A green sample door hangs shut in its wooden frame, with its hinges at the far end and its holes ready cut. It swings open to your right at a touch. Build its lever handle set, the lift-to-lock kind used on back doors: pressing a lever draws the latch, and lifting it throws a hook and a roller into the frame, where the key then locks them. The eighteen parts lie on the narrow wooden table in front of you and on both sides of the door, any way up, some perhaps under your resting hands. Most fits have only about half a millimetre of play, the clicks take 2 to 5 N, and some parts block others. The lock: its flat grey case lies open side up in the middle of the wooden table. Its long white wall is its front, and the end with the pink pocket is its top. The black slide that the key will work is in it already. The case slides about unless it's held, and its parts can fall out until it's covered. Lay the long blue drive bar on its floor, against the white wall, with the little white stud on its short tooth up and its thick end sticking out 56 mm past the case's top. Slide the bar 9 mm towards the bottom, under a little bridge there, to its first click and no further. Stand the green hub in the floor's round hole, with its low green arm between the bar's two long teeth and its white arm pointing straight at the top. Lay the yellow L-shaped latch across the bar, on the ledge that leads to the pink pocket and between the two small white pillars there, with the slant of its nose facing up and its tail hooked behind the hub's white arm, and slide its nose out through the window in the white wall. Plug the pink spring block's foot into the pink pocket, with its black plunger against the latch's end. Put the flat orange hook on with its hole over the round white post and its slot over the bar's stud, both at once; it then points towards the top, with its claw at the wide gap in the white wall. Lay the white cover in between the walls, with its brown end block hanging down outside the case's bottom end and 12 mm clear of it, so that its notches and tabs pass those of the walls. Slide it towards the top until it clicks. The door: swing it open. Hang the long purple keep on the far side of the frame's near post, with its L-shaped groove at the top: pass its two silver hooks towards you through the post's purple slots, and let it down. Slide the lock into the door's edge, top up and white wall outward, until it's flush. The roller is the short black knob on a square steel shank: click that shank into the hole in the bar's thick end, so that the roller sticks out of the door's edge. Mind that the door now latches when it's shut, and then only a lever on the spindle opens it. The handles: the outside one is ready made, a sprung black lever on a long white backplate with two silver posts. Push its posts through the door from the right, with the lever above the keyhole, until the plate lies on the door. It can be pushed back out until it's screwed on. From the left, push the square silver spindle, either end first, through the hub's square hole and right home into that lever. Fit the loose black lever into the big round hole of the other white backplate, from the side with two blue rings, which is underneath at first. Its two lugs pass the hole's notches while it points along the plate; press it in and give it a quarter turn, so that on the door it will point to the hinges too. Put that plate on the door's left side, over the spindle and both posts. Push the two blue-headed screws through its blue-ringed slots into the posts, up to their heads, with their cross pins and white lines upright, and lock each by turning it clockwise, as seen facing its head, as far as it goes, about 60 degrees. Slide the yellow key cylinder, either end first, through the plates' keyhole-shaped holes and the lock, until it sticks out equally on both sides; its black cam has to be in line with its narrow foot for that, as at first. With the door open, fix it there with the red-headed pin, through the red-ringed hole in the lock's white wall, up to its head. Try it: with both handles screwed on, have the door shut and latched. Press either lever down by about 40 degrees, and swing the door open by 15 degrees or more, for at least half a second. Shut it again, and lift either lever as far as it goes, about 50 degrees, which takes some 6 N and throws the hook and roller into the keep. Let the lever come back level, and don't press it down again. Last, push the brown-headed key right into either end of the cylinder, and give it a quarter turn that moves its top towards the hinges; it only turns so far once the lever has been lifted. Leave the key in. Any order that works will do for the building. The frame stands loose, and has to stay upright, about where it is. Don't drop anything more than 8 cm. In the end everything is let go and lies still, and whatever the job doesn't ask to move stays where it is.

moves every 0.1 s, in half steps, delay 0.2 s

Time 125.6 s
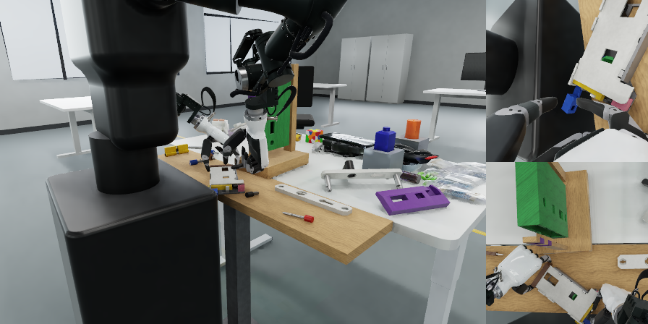C517 R491564448425565509562566542022e534477386 L484581493504597475599499512081e397513526

R491522498481522508500e501492547
R493518499483518505500
R498512503488514503500
R497508500492508504500
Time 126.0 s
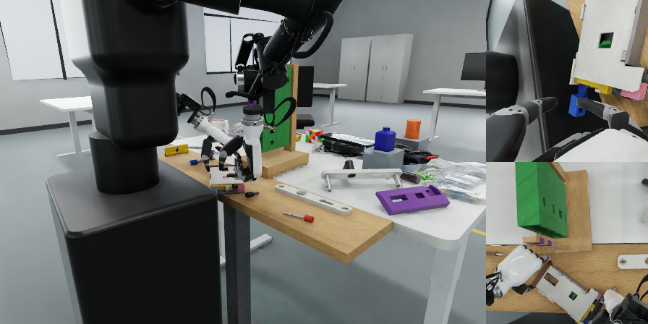C517 R489569447422561513563575521022e535477393 L484581493504597475599499512081e397513526

R498508499493506502500
R498510496493508502500e501484528
R497510498492510504500e500482533
R502506507494508501500
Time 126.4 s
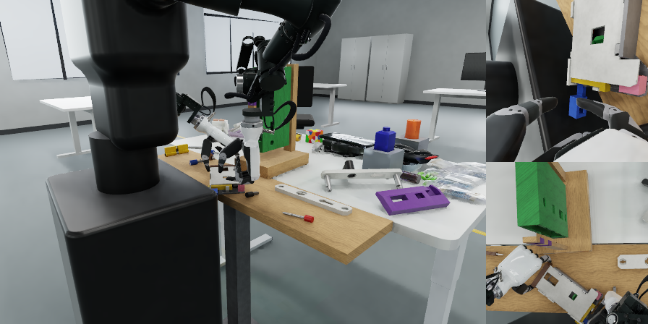C517 R488571446421560514561578511022e535477397 L484581493504597475599499512081e397513526

R500508503492508501500
R500508497493506502500
Re499488517
Re500486516
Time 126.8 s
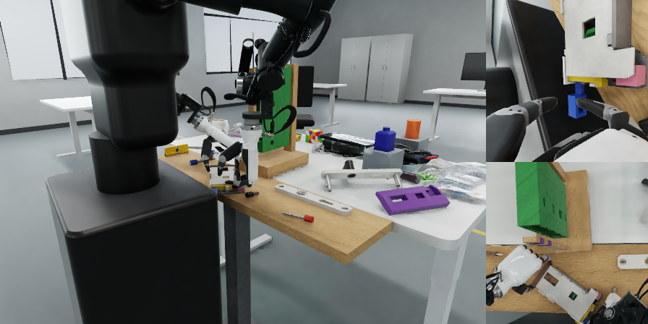C517 R488572446421559516560580502022e534475401 L484581493504597475599499512081e397513526

R502496507
R501498506
hold
hold
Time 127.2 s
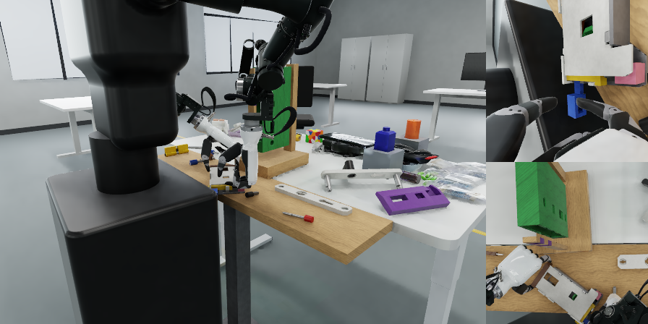C517 R488573446421559516560580502022e534474403 L484581493504597475599499512081e397513526

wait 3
Re500480523
Re495462545
R503494510e490452558
R503496505e483452563
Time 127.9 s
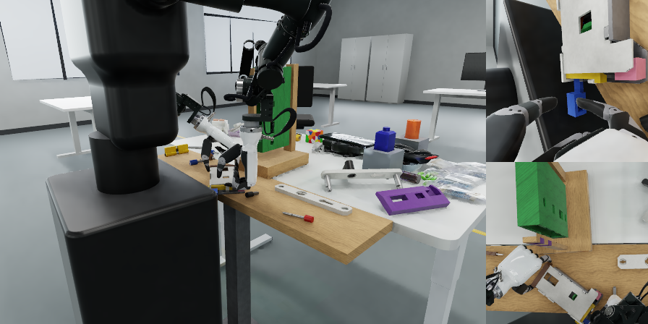C517 R487573445421559516560580501022e534472406 L484581493504597475599499512081e397513526

R504498501e483458558
R509500502
R508502499
R508502496
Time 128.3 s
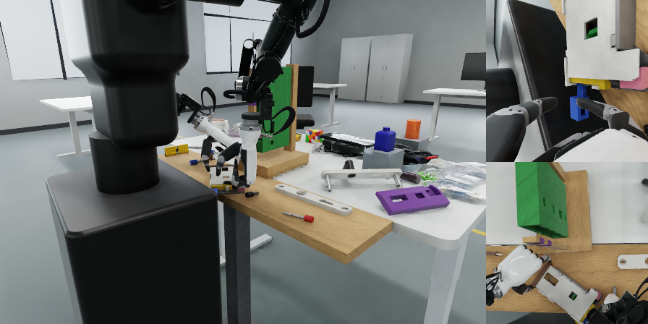C517 R487572446420558515559580503022e532466414 L484581493504597475599499512081e397513526

R507502498
hold
hold
hold
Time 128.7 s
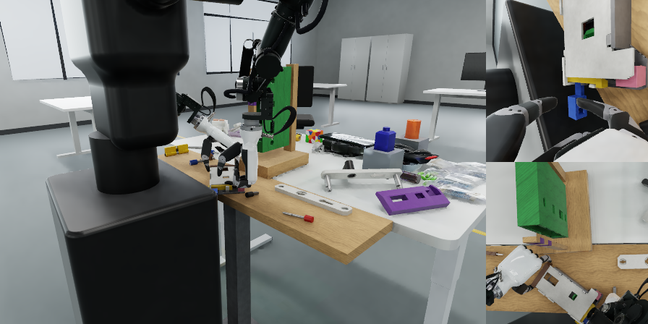C517 R487573446421559516560580502022e532465416 L484581493504597475599499512081e397513526

hold
hold
hold
R500504500
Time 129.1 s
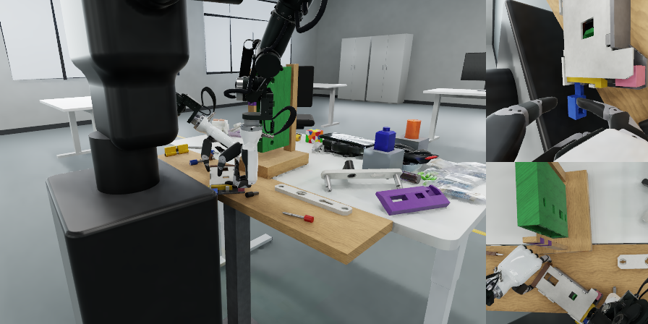C517 R488573446421559516560580502022e531464417 L484581493504597475599499512081e397513526

R499508502
R499512502
R499514502
R500512500
R497510500
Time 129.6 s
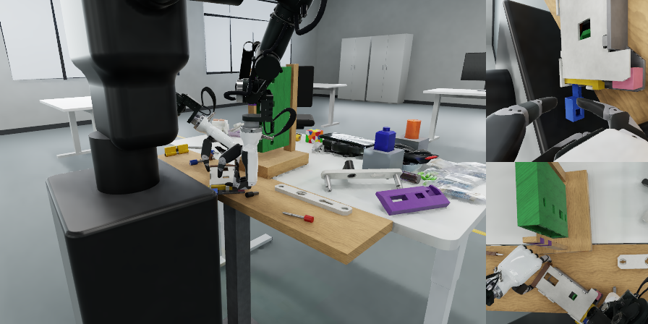C517 R488574447421559516560580502022e531465417 L484581493504597475599499512081e397513526

R499512502
R499514502
R499512502
R499510502
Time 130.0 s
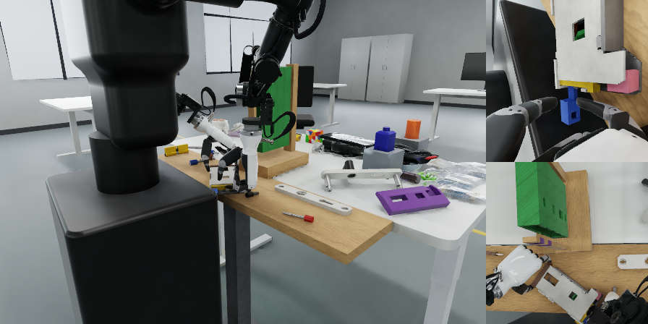C517 R487576447421559516560580502022e531467418 L484581493504597475599499512081e397513526

R499508504
R499506502
hold
hold
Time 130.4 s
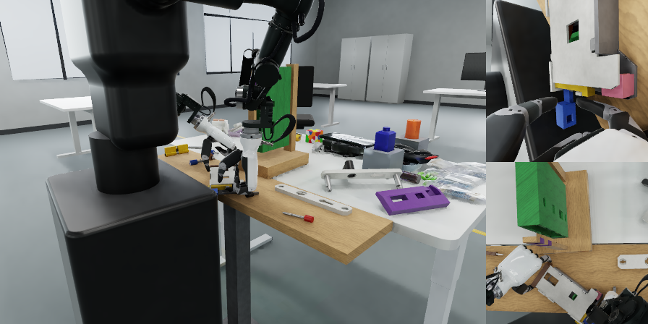C517 R487578448421559516560580502022e530469418 L484581493504597475599499512081e397513526

hold
hold
L500500500498500499517
L500500500498500499517
L500500500500500500515
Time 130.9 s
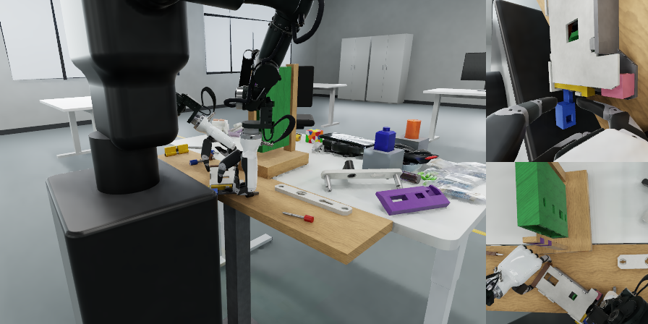C517 R487578448421559516560580502022e530469419 L484581493504597475599499512081e397513526

L501500498500500500505
hold
hold
hold
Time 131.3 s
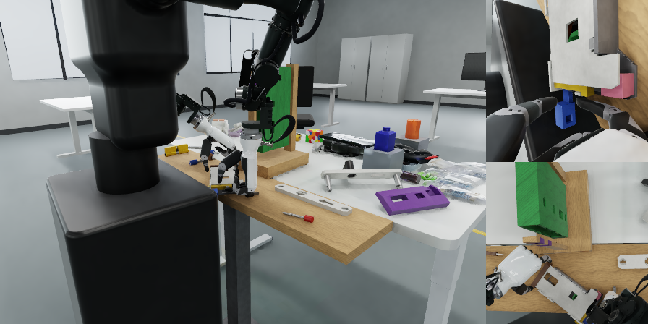C517 R487578448421559516560580502022e530469419 L484581493504597475599499512086e397513526

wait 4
L500490503
L499478504
L499458507
L501446508497500498500
L504446511488502486500e464486507
L506452515481504475500e448480508
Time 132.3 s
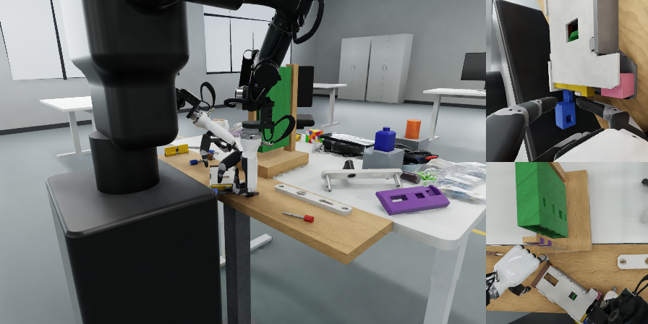C517 R487578448421559516560580502022e530469418 L483576494504596474599499512086e395512527

L498486516477502474460
L499514517477502474460
L494540513485502483460
L495546509492500491460
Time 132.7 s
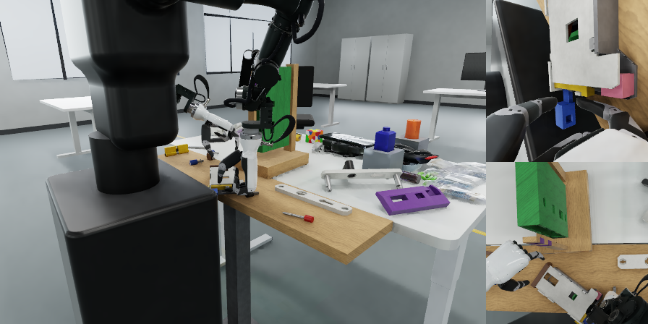C517 R487578448421559516560580502022e530469418 L485568496520590460598483510059e388509529

L497540500494500495467
L497532500495500496495
L497526500495500496500
L497520500
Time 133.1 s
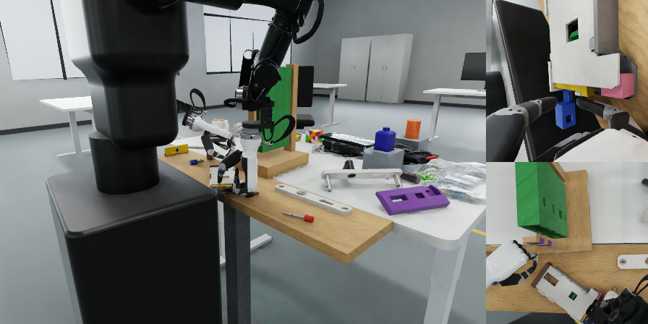C517 R487578448421559516560580502022e530469418 L485576497526585454596476511000e387510526

L497516498
L499514494
L499514492
L499514492
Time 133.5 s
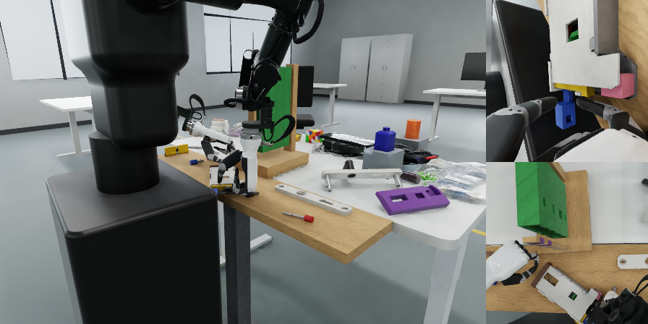C517 R487578448421559516560580502022e530469418 L485579497528584453596475511000e388512525

L499514492
L498508496
L497504498
hold
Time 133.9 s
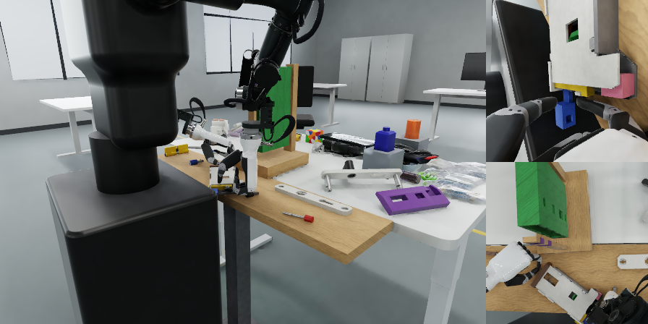C517 R487578448421559516560580502022e530469418 L485582496528584453596475511000e388513524

hold
L499500494
L499500492
L500500490
L500502487
L500500487
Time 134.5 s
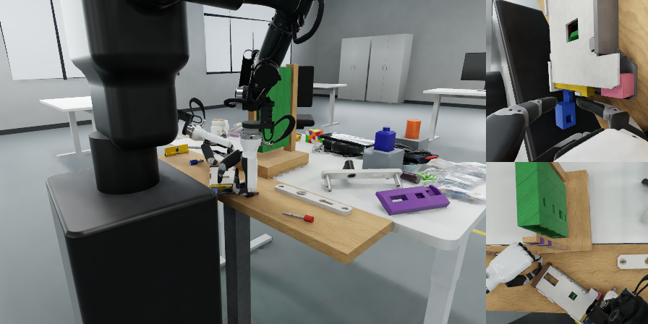C517 R487578448421559516560580502022e530469419 L485582495527584453596475511000e388514523

L499500489
L500500490498502499500
L499500489
L500500490
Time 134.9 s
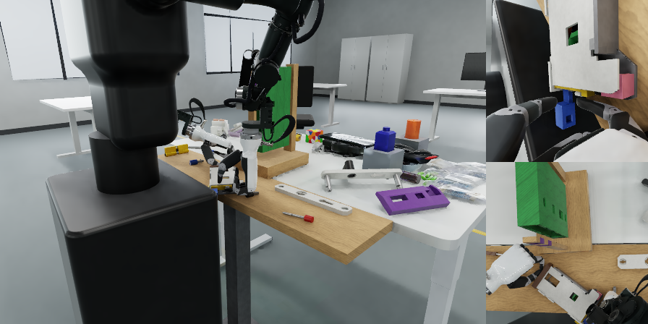C517 R487578448421559516560580502022e530469419 L485582494528584453596475511000e389514523

L499500489
L500500487
L500500484e506498505
L498500483e508498506
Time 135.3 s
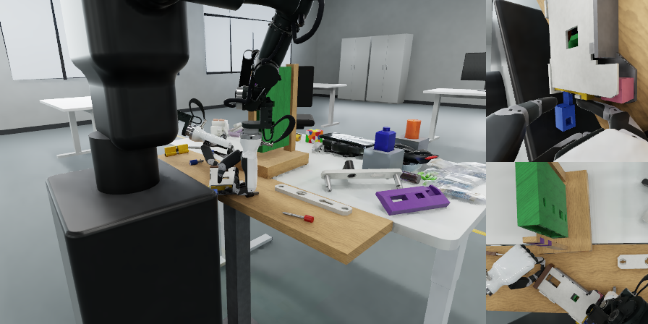C517 R487578448421559516560580502022e530469418 L486582493528584453596474511000e389514523

L498498483
L502498494
L501498496
L501498496
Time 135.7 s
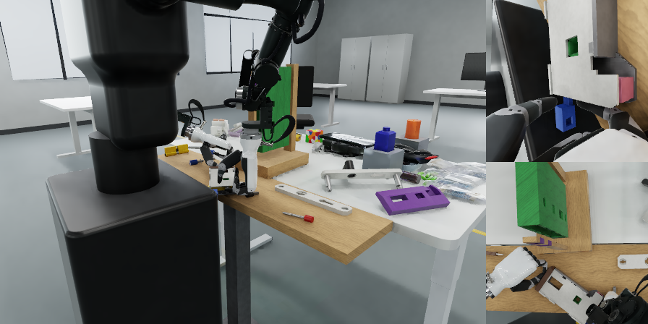C517 R487578448421559516560580502022e530469418 L485582491528584453596475511000e389514523

L501498496
L501498496
L501498496
L501498496
L501498496
R506472489498496499500 L500484503
R513446477498492499500 L498472509
R518456481500494497500 L500478513
R529480489498486496500 L517470524495492496500
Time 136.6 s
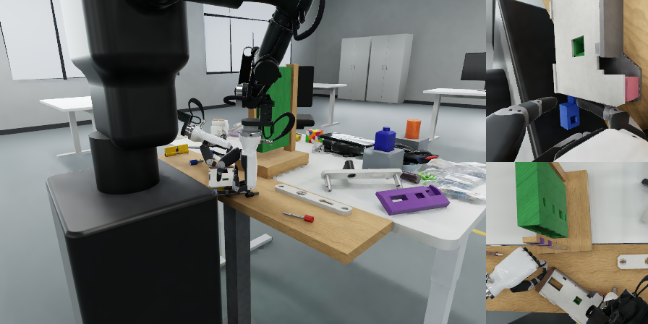C517 R487575446421559514560580503022e530467418 L485580490527583452596475510000e389513524

R536494493497476495500 L532454533488488493500
R537498498498478493500 L532454533489488491500
R535500497495476493500 L537466537489486491500
R538500494495472493500 L546472542483484489500
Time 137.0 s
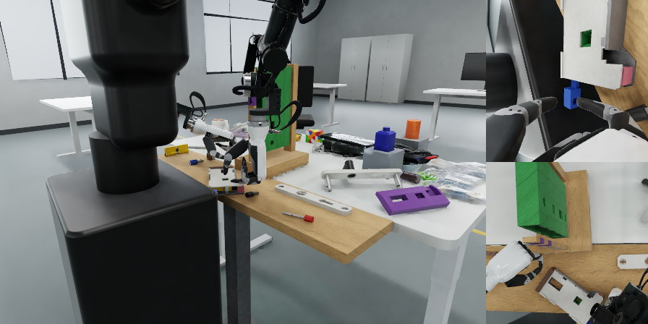C517 R492571444421561504561579510022e531460418 L489573495532580449595472517000e389512525

R534500499498476493500 L546478542485484490500
R534500496497476495500 L545478543485484490500
R538500494495472493500 L548474546481482488500
R535500497495476493500 L544478545485484490500
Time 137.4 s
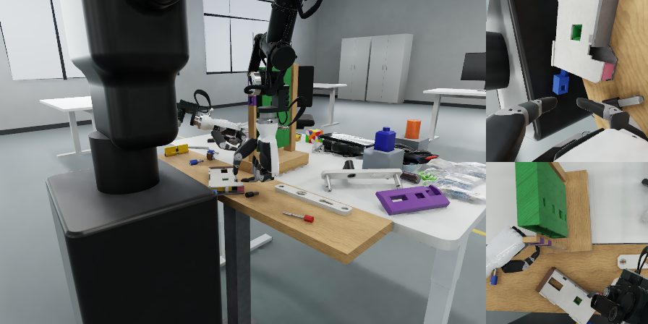C517 R499571444424564489561577519022e529458421 L497568501543571444590469529000e391513525

R534500496497476495500 L543478542485484490500
R538500494497472495500 L551474545483482489500
R534500496497476495500 L545476540485484490500
R534500499497476495500 L545476540485484490500
